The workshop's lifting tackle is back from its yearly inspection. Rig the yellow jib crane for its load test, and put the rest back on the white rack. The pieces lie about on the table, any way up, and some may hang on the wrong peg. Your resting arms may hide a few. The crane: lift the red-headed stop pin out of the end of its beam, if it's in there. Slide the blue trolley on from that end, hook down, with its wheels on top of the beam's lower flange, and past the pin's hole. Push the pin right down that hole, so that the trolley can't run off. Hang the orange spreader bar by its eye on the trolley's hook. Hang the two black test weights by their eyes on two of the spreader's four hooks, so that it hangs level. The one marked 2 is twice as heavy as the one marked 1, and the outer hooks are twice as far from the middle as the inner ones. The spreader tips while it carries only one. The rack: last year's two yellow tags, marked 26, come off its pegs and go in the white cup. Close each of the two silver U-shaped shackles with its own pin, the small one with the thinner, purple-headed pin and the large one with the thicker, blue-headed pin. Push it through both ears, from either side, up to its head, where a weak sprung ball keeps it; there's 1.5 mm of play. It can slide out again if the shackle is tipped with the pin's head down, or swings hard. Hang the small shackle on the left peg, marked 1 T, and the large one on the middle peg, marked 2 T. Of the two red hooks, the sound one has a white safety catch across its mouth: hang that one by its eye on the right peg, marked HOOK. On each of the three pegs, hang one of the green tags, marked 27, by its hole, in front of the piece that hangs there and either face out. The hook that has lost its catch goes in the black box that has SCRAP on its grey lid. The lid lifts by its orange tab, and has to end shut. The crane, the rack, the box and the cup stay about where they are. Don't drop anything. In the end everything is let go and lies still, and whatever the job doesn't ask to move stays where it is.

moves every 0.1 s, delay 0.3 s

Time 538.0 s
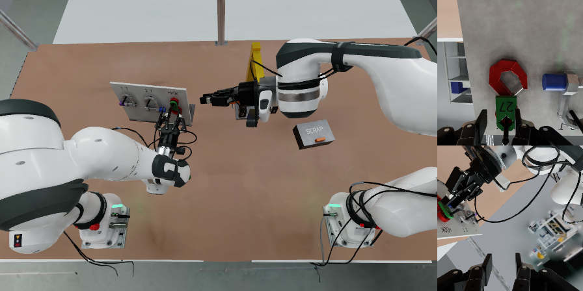C569 R489637340403524506480435426034e626564268 L454690362513495599401500513039e423578271

L491497482
L491497484
L491497484
L491496484
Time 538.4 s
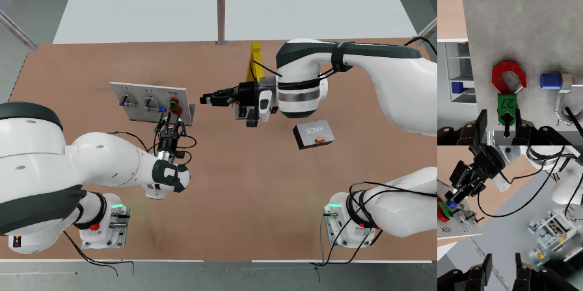C569 R489637340403524506480435426034e626564268 L454691359513495599401500513039e424578269

L491496485
L491496488
L491495490
L491495492
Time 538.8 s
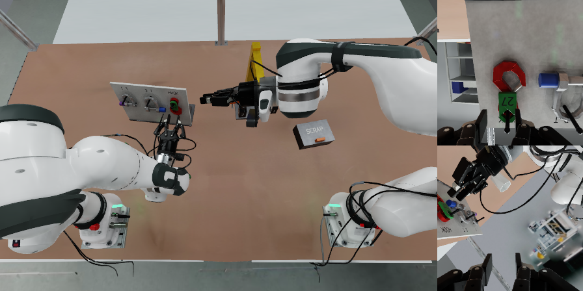C569 R489637340403524506480435426034e626564268 L454691356513495599401500513039e424578268

L491495493
L492495493
L492495493
L492495493
L492495493
L492495493
L493495493
L495496495
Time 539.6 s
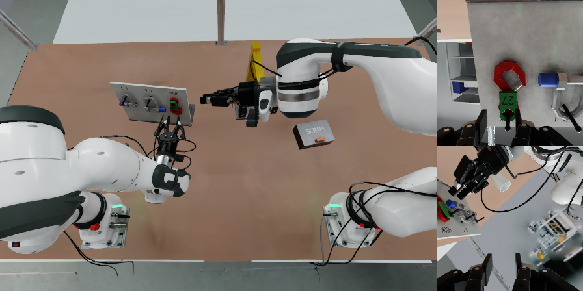C569 R489637340403524506480435426034e626564268 L453691355513495599401500513039e424578268

L496496497
L497496500
L497496501
L497496501
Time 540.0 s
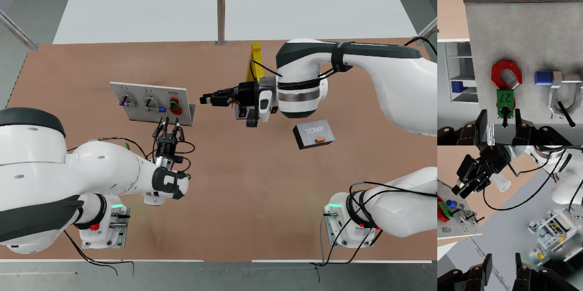C569 R489637340403524506480435426034e626564268 L452691354512495599401499512039e424578267

L497496501
L497496501
L498496501
L498496500
L499497500
L500498499
hold
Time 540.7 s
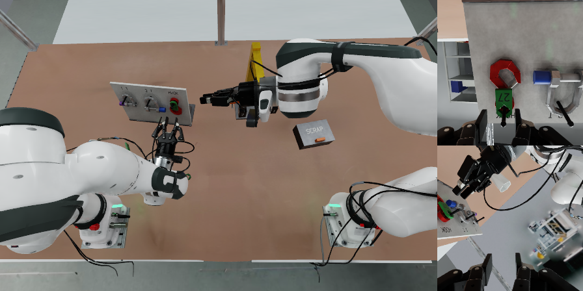C569 R489637340403524506480435426034e626564268 L452691354512494599401499512039e424578267

hold
hold
L501502494495498500540
L502505488492497499540
L506512476485494499540
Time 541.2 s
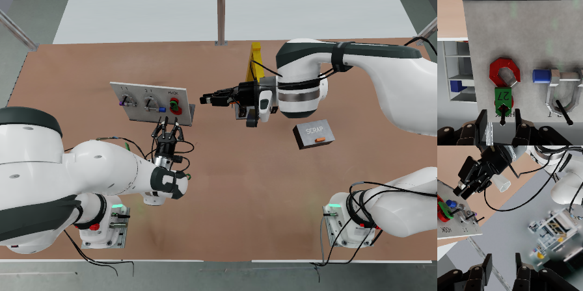C569 R489637340403524506480435426034e626564268 L451690354512494599401500512039e423577267

L509515465479493499536
L513517457476492498523
L515516455476492498511
L513511466482494499500
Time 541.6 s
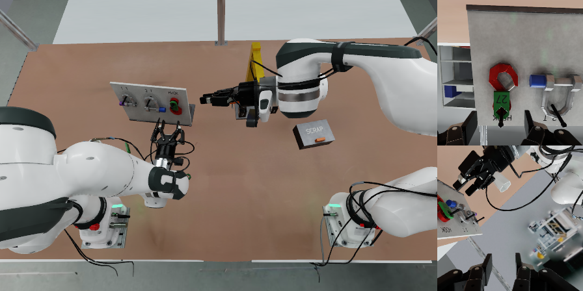C569 R489637340403524506480435426034e626564268 L451694349506505600400503506075e419574265

L513512468483495499500
L512517466482494499500
L512517470484495500500
L516517467483495499500
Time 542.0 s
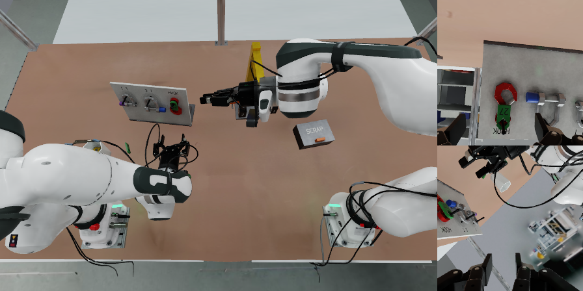C569 R489637340403524506480435426034e626564268 L453698336499526597400507497087e410569263

L517518464482495499500
L517516468484495499500
L518515466484495499500
L518516464483495499500
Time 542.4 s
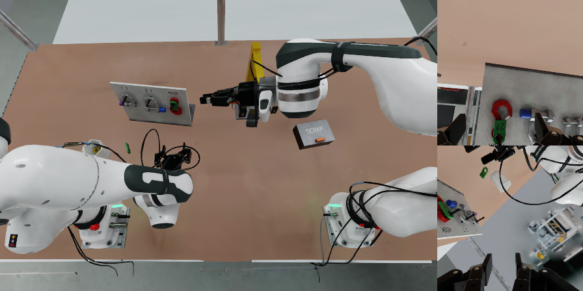C569 R489637340403524506480435426034e626564268 L454703327493540591401508489087e406568263

L517515468484496499500
L517516466483495499500
L517517464482494499500
L516514470484496499500
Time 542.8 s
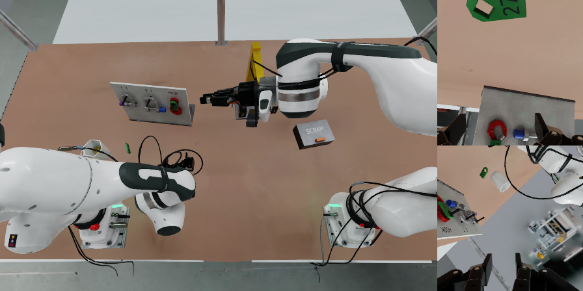C569 R489637340403524506480435426034e626564268 L457709314488557581402508480087e403567262

L517514471485496499500
L515513473485496499500
L514513475486496499500
L513509482489498499500
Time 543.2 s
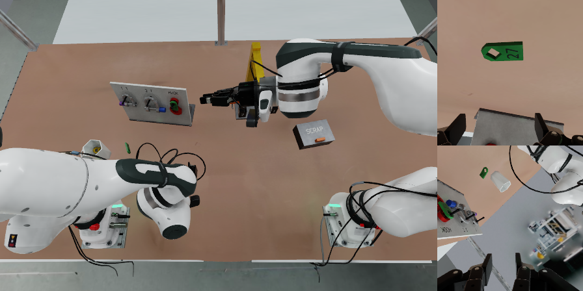C569 R489637340403524506480435426034e626564268 L459713305485569570404506473087e403567262

L512508485490498499500
L511507488491498500500
L511507490491499500500
L511506492492499500500
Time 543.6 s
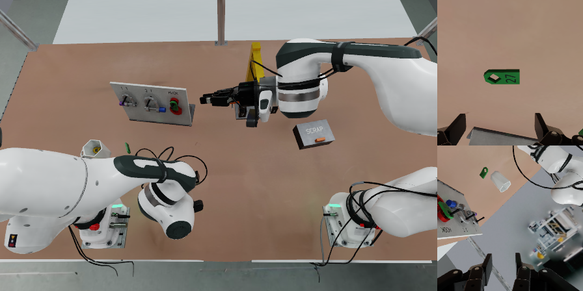C569 R489637340403524506480435426034e626564268 L461716296483579559406504467087e403567262

L510504496494500500500
L509504497495499500500
L509504496494499500500
L509505496494499500500
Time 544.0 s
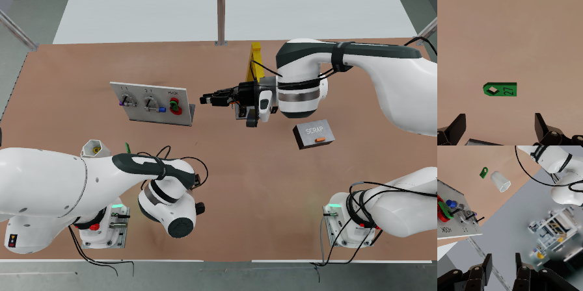C569 R489637340403524506480435426034e626564268 L461718292482583553407502465087e403567262

L509504498495500500500
L508503500496500500500
L508503501497501500500
L508502502
